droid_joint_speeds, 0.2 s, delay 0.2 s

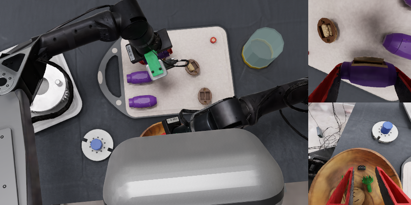R joints 5 149 -44 -35 -55 -3, 195 21 88, -19 68 -71, 97 25 -2, 33. L joints -23 170 -98 10 72 96, 447 -2 58, -9 -24 -97, -23 95 -21, 68. Camera 154 39 1038, 17 -2 -99, -12 -99 0

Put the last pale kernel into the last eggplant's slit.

[0.39, -0.05, -0.59, 0.82, -0.17, -0.91, 0.64, 0.31, -0.63, 0.38, -0.99, -1.21, 0.02, 0.71]
